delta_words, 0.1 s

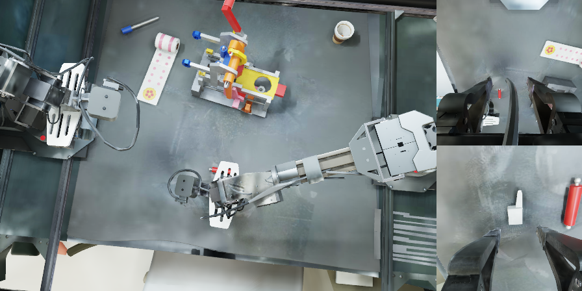R 25 887 31, -1 100 -2, 18 2 98, 43. L -247 672 179, 23 97 -3, 11 0 99, 48. Camera 919, 1 98 19, 100 -1 0

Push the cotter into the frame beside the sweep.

R right 2 down 10 near 3 ccw 1 tipright 1 open 1 L right 3 down 1 away 5 tipaway 1 ccw 1 open 1
